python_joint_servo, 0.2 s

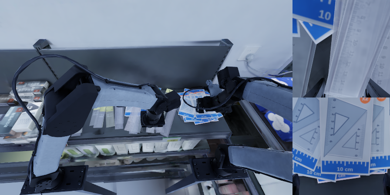R joints -6 67 39 -44 -2 -5, 237 -329 82, 32 0 -95, -1 -100 0, 94. L joints -65 125 90 -52 -10 -65, 204 -57 20, 18 2 -98, 0 -100 -3, 46. Camera -89 -1 573, 64 -6 -77, -6 -100 3
right.servo_j([-0.097, 1.166, 0.679, -0.759, -0.026, -0.086])
right.gripper.move(0.094)
left.servo_j([-1.138, 2.175, 1.573, -0.914, -0.180, -1.126])
left.gripper.move(0.046)

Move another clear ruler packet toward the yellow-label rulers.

left.servo_j([-1.133, 2.193, 1.592, -0.916, -0.187, -1.230])
left.gripper.move(0.042)
